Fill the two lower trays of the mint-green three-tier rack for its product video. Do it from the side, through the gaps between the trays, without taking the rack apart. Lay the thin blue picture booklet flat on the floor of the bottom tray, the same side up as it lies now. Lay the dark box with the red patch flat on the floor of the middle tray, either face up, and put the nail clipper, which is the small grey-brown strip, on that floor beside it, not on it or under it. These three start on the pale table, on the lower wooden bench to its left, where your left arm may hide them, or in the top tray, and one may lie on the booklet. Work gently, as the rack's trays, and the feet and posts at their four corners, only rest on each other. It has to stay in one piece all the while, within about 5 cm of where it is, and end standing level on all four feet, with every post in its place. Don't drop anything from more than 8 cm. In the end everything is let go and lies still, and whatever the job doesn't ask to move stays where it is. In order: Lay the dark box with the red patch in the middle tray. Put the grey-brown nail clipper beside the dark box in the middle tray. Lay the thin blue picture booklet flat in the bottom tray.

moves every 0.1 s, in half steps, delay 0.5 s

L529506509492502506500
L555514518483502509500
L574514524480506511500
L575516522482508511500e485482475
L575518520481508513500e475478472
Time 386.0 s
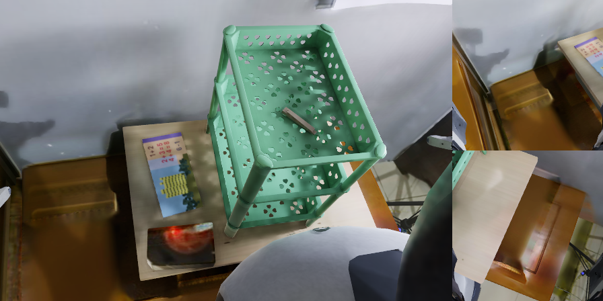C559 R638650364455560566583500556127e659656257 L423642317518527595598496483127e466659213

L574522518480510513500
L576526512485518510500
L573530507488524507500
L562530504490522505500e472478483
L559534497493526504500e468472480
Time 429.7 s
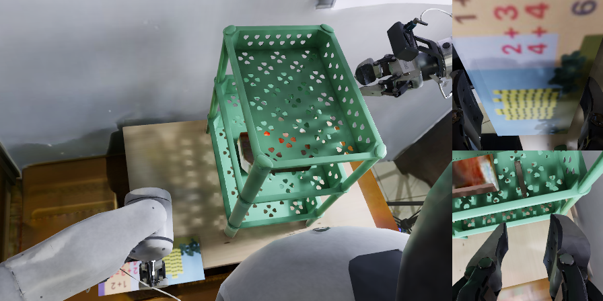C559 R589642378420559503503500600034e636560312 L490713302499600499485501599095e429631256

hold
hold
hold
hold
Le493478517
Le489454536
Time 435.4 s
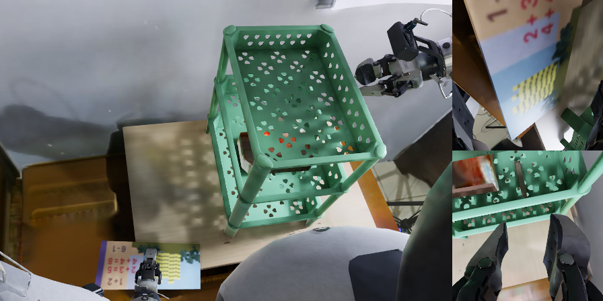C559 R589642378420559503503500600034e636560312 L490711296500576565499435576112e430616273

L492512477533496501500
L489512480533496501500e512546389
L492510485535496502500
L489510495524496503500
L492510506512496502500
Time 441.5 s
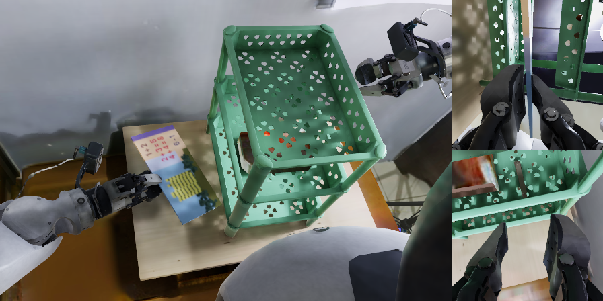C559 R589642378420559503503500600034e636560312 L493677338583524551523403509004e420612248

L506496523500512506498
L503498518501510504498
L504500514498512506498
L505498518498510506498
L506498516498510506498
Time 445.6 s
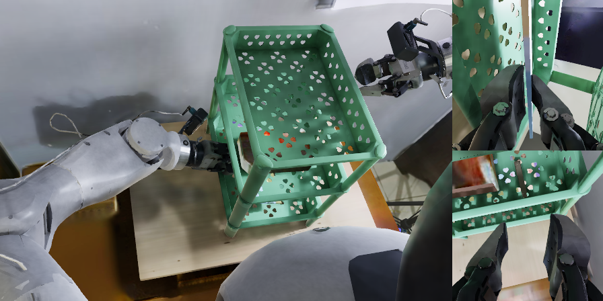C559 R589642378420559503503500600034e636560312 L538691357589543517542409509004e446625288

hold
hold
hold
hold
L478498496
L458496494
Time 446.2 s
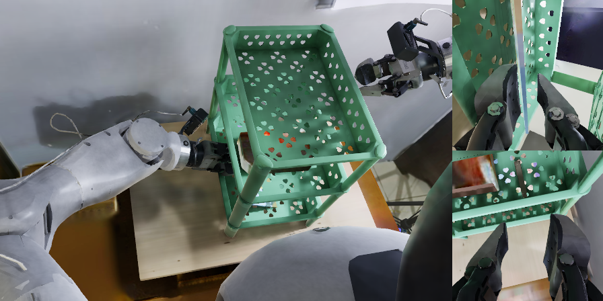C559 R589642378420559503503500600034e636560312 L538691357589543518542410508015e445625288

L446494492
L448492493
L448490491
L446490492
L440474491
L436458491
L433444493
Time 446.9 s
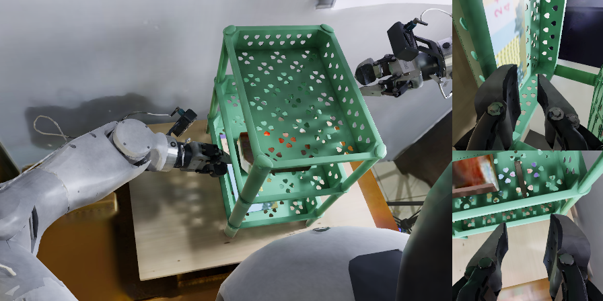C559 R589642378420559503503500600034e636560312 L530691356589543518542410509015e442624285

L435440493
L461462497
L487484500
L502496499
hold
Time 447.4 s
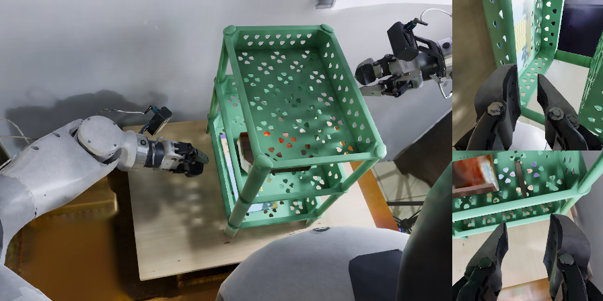C559 R589642378420559503503500600034e636560312 L516685353589543517542410509015e434619279

hold
hold
R514484502500500500540 L488482498500500500540
R525466506500500500540 L474466496500500500540
R534454512502500501540 L465456498502498501540
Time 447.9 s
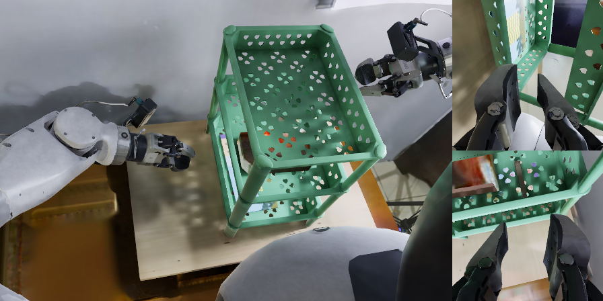C559 R589642378420559503503500600034e636560312 L509679352589543518542410508015e430615275

R536456511502500499534 L467454499502500501540
R539464509501502496523 L468454495501500498540
R539466508499502496511 L468454497501500498529
R525482506 L480474498502500501513
R512498503 L493490502
R502504499
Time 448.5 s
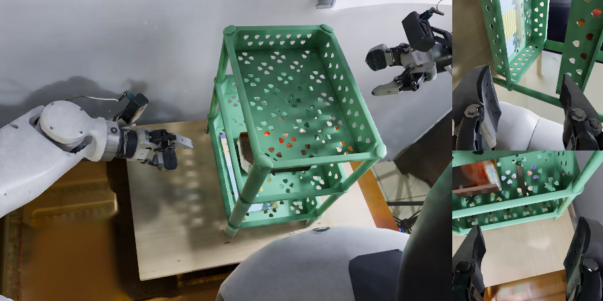C559 R593635379419558502502500600083e634558311 L504673351588543518542410509064e428612273

hold
hold
hold
hold
hold
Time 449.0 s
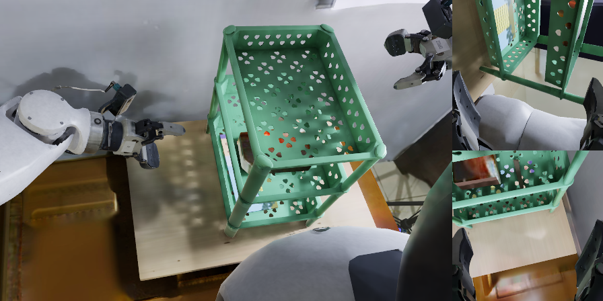C559 R599629380420560503503500600100e627556312 L499666350589542518542409509100e425609269

hold
hold
hold
hold
hold
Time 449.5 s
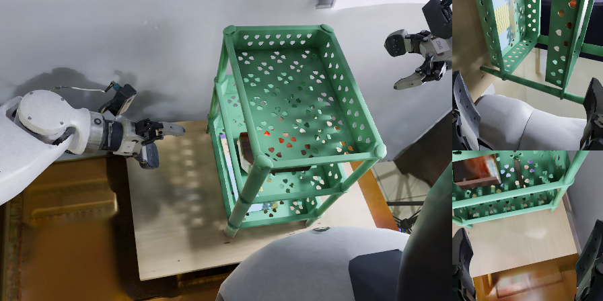C559 R599629380420560503503500600100e627556312 L499666350589543518542410508100e425609269

hold
hold
hold
hold
hold
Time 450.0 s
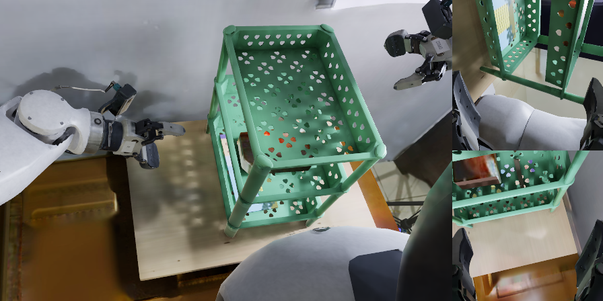C559 R599629380420560503503500600100e627556312 L499666350589543518542410508100e425609269

done
